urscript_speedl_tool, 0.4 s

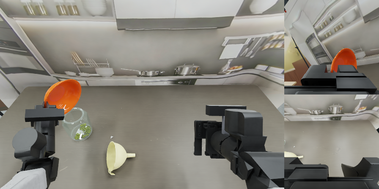R 213 471 246, 2 68 73, 100 0 -2, 74. L -360 419 382, -27 -27 92, 84 41 37, 5. Camera 694, 0 69 72, 100 0 0

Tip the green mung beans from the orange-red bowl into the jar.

speedl(in_tool([0.000, 0.000, 0.000, 0.00, 0.00, 0.00]), a=5) # right
rq_move(0) # right
speedl(in_tool([0.004, -0.003, 0.000, 0.00, 0.01, 0.00]), a=5) # left
rq_move(255) # left
